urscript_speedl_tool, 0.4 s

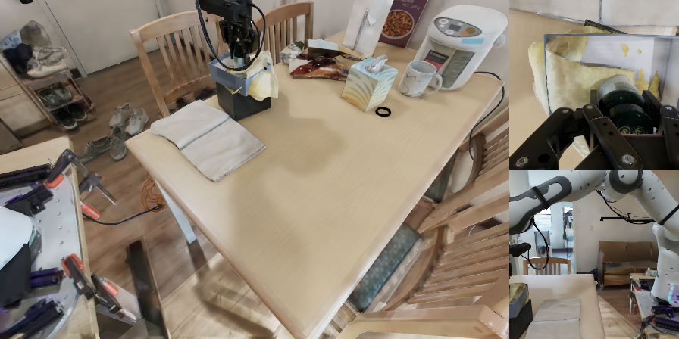R -44 378 753, -1 100 -1, -77 0 64, 50. Camera 562, 0 78 63, 100 0 0

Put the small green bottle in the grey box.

speedl(in_tool([0.003, 0.000, 0.016, 0.00, 0.01, 0.00]), a=5)
rq_move(226)
